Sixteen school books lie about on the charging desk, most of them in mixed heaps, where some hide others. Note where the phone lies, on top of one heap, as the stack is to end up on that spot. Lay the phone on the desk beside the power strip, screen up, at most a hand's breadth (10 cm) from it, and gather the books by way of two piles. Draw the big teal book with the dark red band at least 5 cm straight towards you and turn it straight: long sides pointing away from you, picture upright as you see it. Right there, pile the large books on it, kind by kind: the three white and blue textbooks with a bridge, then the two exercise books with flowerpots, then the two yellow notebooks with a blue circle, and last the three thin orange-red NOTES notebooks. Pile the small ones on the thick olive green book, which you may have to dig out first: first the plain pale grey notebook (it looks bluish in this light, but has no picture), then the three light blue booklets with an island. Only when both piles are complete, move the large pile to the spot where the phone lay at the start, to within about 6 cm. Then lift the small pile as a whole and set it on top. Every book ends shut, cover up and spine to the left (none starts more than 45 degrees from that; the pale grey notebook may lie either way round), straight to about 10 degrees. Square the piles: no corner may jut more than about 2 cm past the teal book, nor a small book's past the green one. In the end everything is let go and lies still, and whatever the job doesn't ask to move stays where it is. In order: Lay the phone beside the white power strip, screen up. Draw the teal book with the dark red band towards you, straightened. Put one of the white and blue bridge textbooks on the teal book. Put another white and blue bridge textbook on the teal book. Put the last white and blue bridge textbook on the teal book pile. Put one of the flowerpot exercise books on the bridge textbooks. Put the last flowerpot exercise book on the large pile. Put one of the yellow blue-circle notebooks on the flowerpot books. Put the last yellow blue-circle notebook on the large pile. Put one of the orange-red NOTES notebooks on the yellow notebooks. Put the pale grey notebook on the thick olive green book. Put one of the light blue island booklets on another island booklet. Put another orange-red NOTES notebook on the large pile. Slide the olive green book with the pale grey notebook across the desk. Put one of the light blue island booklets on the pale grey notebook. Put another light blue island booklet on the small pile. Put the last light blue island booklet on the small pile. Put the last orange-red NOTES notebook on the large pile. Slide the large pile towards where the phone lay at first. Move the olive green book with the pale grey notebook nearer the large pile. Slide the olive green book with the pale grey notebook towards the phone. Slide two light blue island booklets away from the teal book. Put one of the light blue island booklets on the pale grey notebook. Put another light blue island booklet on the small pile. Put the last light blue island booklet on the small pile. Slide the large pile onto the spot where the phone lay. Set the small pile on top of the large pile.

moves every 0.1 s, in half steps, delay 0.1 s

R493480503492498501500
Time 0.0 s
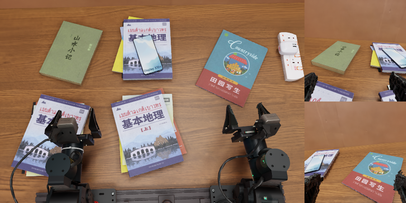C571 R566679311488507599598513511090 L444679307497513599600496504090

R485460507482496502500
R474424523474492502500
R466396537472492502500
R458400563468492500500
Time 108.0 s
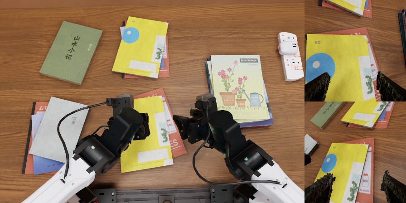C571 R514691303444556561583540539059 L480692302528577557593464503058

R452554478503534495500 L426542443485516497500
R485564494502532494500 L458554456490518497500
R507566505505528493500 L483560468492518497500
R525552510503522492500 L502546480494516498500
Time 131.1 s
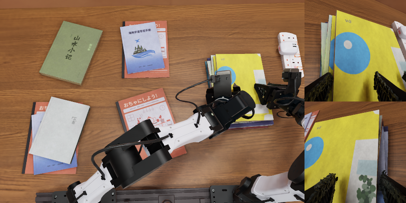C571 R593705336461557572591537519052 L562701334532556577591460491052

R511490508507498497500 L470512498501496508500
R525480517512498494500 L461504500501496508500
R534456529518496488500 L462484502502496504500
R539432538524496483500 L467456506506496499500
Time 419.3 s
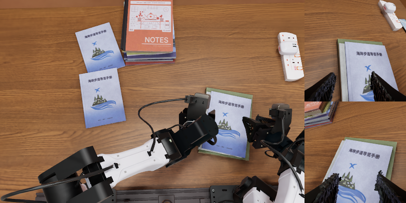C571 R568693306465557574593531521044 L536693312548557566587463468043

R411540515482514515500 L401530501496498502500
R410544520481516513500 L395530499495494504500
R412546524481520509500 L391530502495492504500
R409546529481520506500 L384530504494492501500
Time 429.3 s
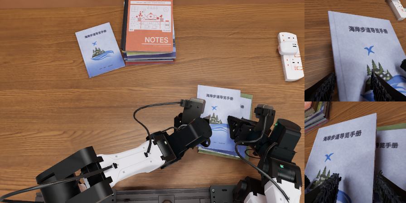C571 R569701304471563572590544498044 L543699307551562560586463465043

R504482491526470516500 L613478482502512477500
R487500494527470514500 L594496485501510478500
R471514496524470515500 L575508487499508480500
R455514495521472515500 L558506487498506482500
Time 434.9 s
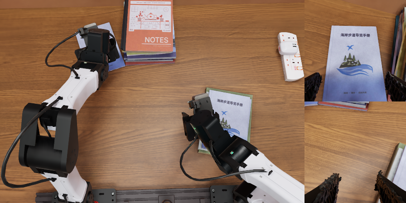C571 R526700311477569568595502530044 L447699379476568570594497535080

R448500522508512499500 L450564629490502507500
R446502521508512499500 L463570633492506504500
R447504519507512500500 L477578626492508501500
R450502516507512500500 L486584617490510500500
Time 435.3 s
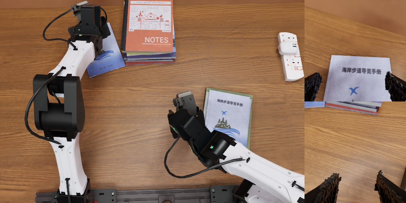C571 R517701313478569569595501530044 L438704400472567569593500538080

R461502514507512500500 L494584591490510500500
R468500514507512500500 L498582572493510500500
R476500513507510500500 L504580540493510500500
R482500512507510500500 L506582519491508499500
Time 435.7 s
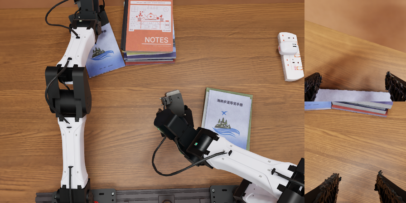C571 R510701315479569569596501528044 L436712414473567569593500537080

R490498507506508499500 L509574504490508500500
R495498507506508499500 L510564500490508500500
R501498506506508499500 L510556497491508499500
R503502502506508499500 L510552500493508500500
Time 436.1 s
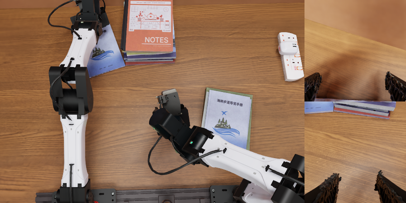C571 R509701315479568570596501527044 L435716415473567569593500537080

R503502502504506498500 L508554499493508500500
R503502502504506498500 L510560497491508499500
R505502503504506498500 L509558494491506499500
L509556494491506499500
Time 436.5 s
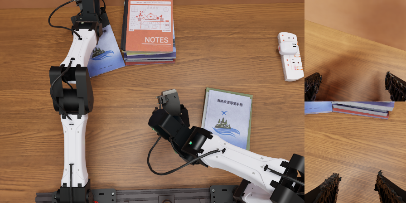C571 R509701315481568571597500526044 L436717415473567569593500536080

L509552494491506499500
L510554493488506499500
L510552493490506500500
L509552491491506499500
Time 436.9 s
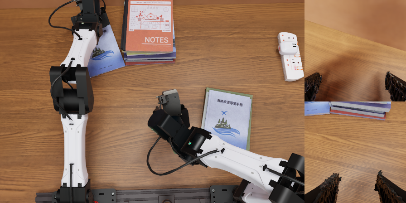C571 R509701316482567572597500524044 L436718416473567569593500536080

L509546491491506499500
L507532493493506500500
L505522493494504501500
L502512494
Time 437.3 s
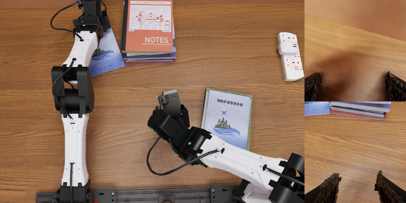C571 R509701316482567572597500524044 L436722415475569568594501534080

L502508494
L502508494
L502510494
L502508494
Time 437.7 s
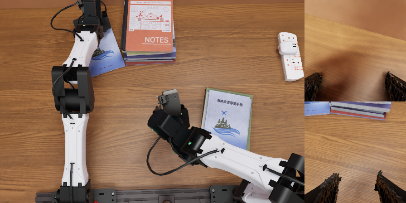C571 R509701316482567572597500524044 L436722415475569568594501534080

L502508494
L502508494
L502508494
L502508494
L501508496
L501508496
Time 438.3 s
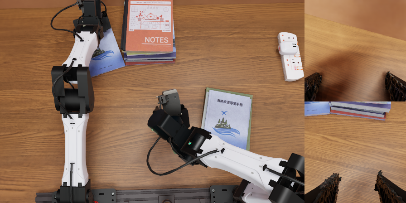C571 R509701316482567572597500524044 L436722415475568568594501534080

L501506496
L501506498
L501506498
L501504498
L501504498
L501504498
L501504498
L501504498
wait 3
L501516496496500499500
L503530492494500498500
L504538488491502499500
L504548483490502497500
L505552476487502498500
L504556466482502497500
L508554454481500496500
L508552447481500496500
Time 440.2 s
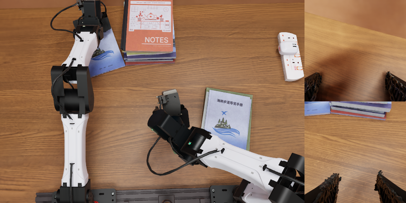C571 R509701316482567572597500524044 L437722413475570567594501534080

L508552437479500495500
L510550431477500494500
L512548428477502494500
L515546427477502494500
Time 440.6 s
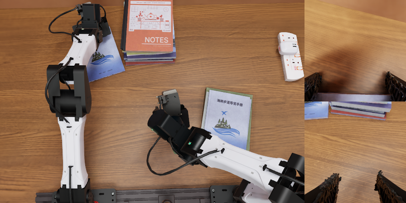C571 R509701316482567572597500524044 L437722404477574563594501533080

L516544428477504494500
L518542429477504494500
L521540429477506494500
L524538428477508494500
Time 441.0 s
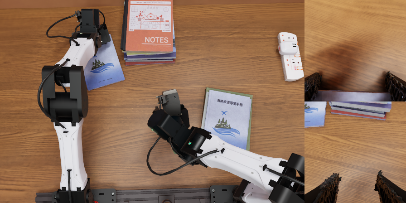C571 R509701316482567572597500524044 L438722396479578558595501532080

L525538430477510494500
L530536430477512494500
L531536431477512494500
L534534431479512495500
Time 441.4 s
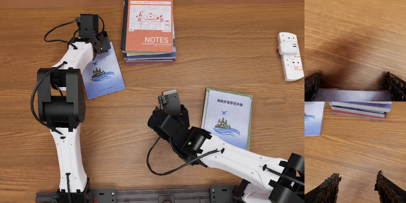C571 R509701316482567572597500524044 L440722386483583553596501529080

L535532429482514495500
L537532431485514497500
L536532432487514498500
L535530434487514498500
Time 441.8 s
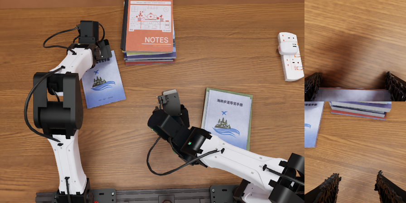C571 R509701316482567572597500524044 L442722378486585550597501526080

L533530433487514498500
L531528431487512498500
L528528436490510497500
L524528441490508497500
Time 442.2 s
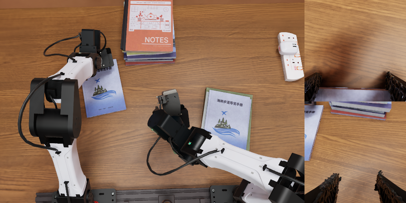C571 R509701316482567572597500524044 L445722368489586549598501522080

L522528452490506497500
L520526458488504499500
L516516477494504501500
L513506492500502500500
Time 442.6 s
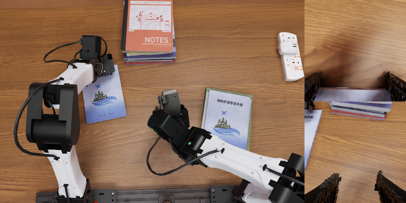C571 R509701316482567572597500524044 L446722365489587549598501520080

L510496503
L510486510502502501500
L508472516
L508456520
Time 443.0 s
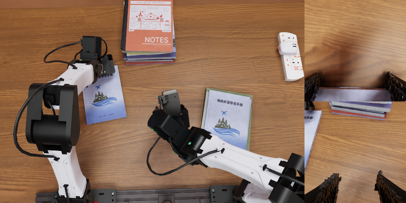C571 R509701316482567572597500524044 L446722364489587547598501520080

L507428525
L506398529510500500500
L512370518517500500500
L517344514526500498500
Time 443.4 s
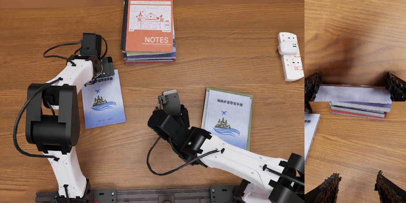C571 R509701316482567572597500524044 L446721358489593535598505519080

L517354532534498497500
L512382542534498497500
L507420539527496497500
L506436536521496498500
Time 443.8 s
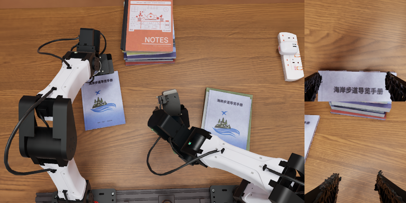C571 R509701316482567572597500524044 L447711357489591540598504518080

L506436536521496498500
L505434538524496497500
L505436538522496496500
L505442535520496497500
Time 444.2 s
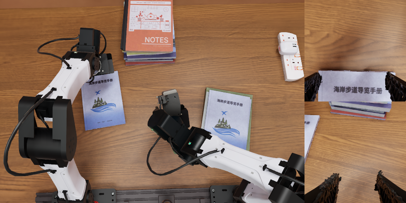C571 R509701316482567572597500524044 L448707359490590543598503518080

L504462522514496498500
L502486511506498499500
hold
hold
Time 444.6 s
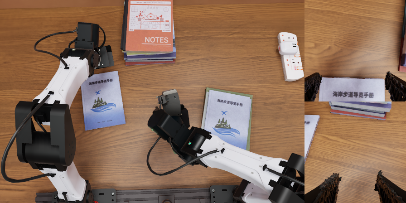C571 R509701316482567572597500524044 L448702362490587549598500519080

L498504499
L498506499
L498506499
L498506499
L498506499
L498504499
L498504499
L498504499
R477502508500498503500 L491506479501500498463
R457504516 L486508458502500497463
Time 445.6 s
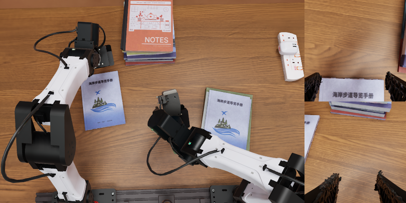C571 R508703316482568571597499525044 L448702362490586549598500519052

R431504525497496515500 L478512428511502488482
R409490536496496529500 L475504414521506478500
R396484539492496539500 L468502404525508468500
R395490538490494542500 L471506399527512465500
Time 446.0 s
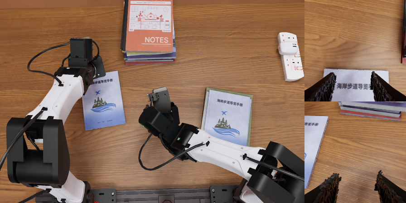C571 R495704320472566569595510528044 L442702350497579562597488520043

R392492539489494544500 L482514394527516462500
R395494538487494542500 L490516393527518462500
R403494540486496541500 L495516399525520464500
R410492537487496540500 L501514408524520466500
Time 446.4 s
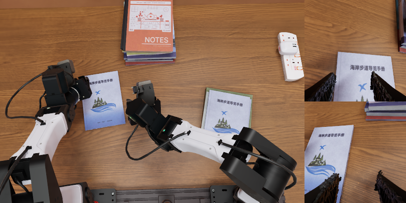C571 R479706325457563565590530531044 L436702335510566575594469515043

R423490533489498529500 L507512421515520476500
R434490532493500520500 L511510429507518483500
R455486525496500512500 L515504454506516492500
R476484517499502509500 L516506470502514494500
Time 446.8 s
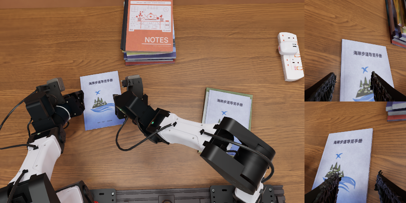C571 R470707328451562562587538531044 L435702327517561578592461510043

R486484512500502507500 L515512479500512497500
R489484512500502507500 L511512481500508497500
R489484512498502506500 L510512483500506497500
R489484512498502506500 L508512481500506497500
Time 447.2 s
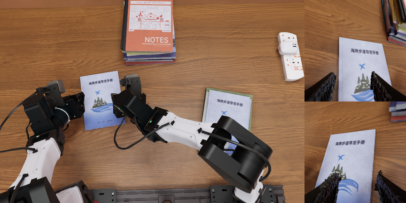C571 R469706329451561562587539531044 L436702326520561577592460507043

R491488509 L506508487
R498498506 L505502493
R502502504 L502500497
R503502502
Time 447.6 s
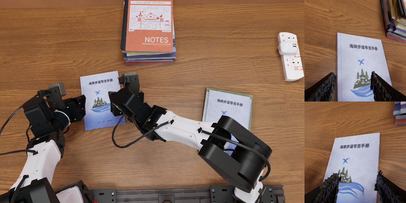C571 R468705329450561562586541530044 L437703325522560577591460505043

R502498504
hold
hold
hold
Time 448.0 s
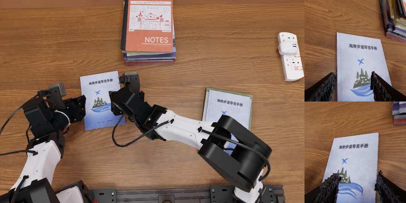C571 R468705330450561562586541530044 L437703325522560577591460505043

hold
R499524502 L504526498
R499548504 L510548497
R499568504 L513572492
R506578499 L514582490491500496500
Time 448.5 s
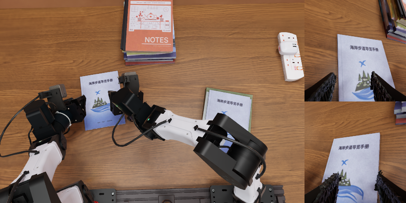C571 R467709331449559563586542530044 L437707325521558579592461504043

R512568494 L510570493491498496500
R514560490 L509556494491498496500
R514546490 L508540496492498497500
R514538490 L507532497494498498500
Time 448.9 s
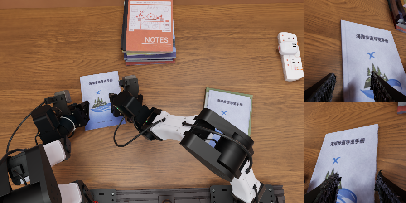C571 R466717332449559562586542530044 L437716324522559578592460504043

R514534490 L506528499
R514534490 L507528497494498498500
R514536490 L507528497494498498500
R514538490 L507528497494498498500
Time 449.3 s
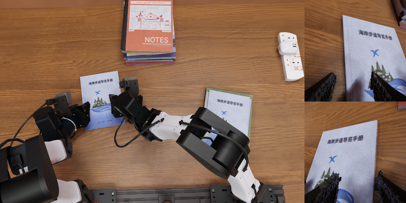C571 R466719332449559562586542530044 L437718324522559578592460504043

R514532490 L506524499494498498500
R515526489 L507520497494498498500
R514518490 L508518496492498497500
R514518490 L508518496492498497500
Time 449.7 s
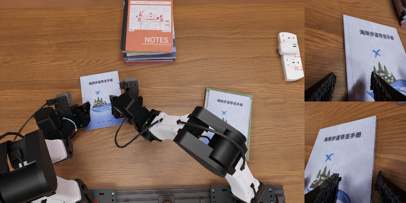C571 R466721332449559562586542530044 L437719325522558579592461504043

R514518490 L508518496492498497500
R514518490 L508518496492498497500
R514518490 L506518495492498497500
R513518492 L505518493492498497500
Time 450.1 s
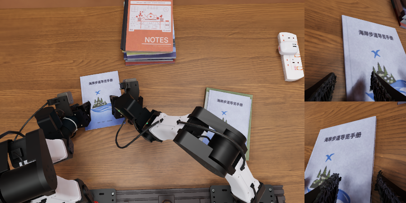C571 R466721331448558563585543531044 L437719325522557579592461503043

R513516492499500494500 L503516492492498497500
R512516494499500494500 L503514492492498497500
R512516494497500493500 L503514492492498497500
R510516493496502495500 L503514492492498497500
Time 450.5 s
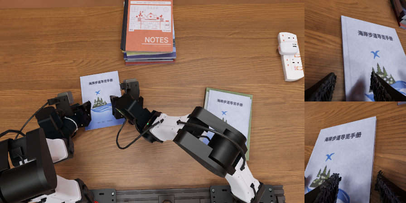C571 R467721331448558563585542531043 L437719325522557579592461503043

R508512496 L503514492494500498500
R508512496 L503514492494500498500
R508512496 L503514492492500497500
R508510496 L503514492492500497500
R505510496 L502514494494498498500
R505510496 L501514491494498498500
R505510496 L501514491494498498500
R505510496 L504516491492500497500
R504510498 L503516490492500497500
R502510497 L503514492492500497500
R502510497 L501514491494498498500
R502510497 L501514491494498498500
R502510497 L501514491494498498500
R502510497 L503516490492500497500
R491508491 L512514496492498497500
R479506485 L521510505492498497500
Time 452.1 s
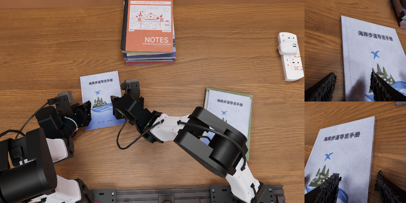C571 R467721331449558563585542531043 L438719326522557579592461503043

R471500482496498502500 L530508502493502493500
R461496475494492508500 L531506498494506491500
R452490471494486513500 L533504491496510488500
R441486466491482516500 L537502489496514485500
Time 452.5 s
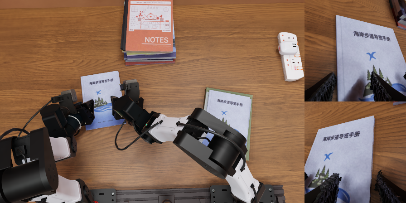C571 R467721331451559565587540529043 L441719327523558578592460503043

R434482461490478517500 L541500487497516483500
R427478458491476520500 L546498486497520480500
R427476458491474520500 L546498486498518482500
R430474458491474520500 L544494487498518482500
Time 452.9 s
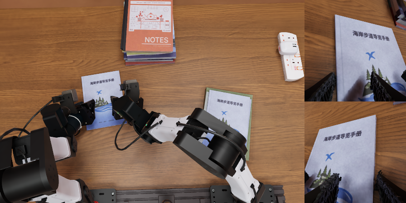C571 R467721331451559565587541528043 L441719327524558578591459503043

R428460456491474520500 L544486487498518482500
R427446458491474520500 L544474490500518483500
R423422460493474524500 L545460492502518484500
R419400462496474527500 L542444500508520486500
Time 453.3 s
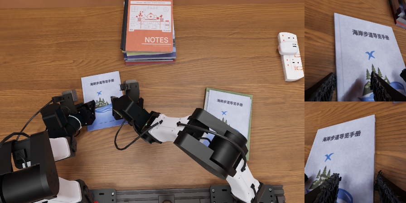C571 R468721330452562563588539528043 L442719325525561575590457505043

R419382465499476529500 L540426509512520486500
R418362471503478534500 L539406518518520488500
R434340475506480536500 L553380525524522490500
R450320477508482537500 L568362528527524492500
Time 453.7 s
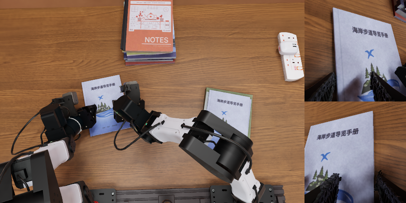C571 R471719326455568558589537527043 L445713321527565571589456506043

R485324472510486539500 L602378518526528491500
R511342471511488540500 L629400508522530489500
R529368469510490539500 L647426496515530486500
R532380469510488539500 L650438488512528484500
